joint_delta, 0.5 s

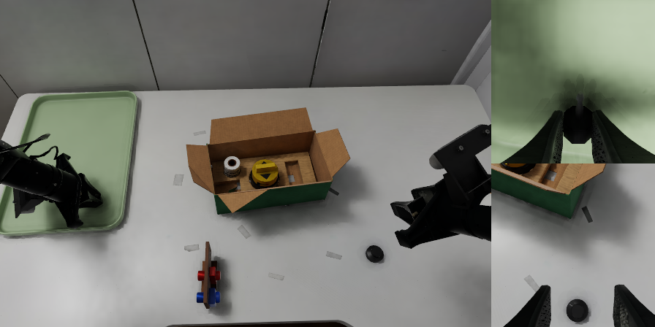R joints -1 53 -37 19 49 -39, 226 -252 215, 51 28 -81, 50 -87 1, 36. L joints 16 114 -55 -39 39 -64, 339 310 20, 14 -36 -92, 93 37 0, 16. Camera -1 -2 698, 53 -1 -85, -2 -100 0

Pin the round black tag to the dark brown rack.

R500500500500500500499 L495458494538535448490
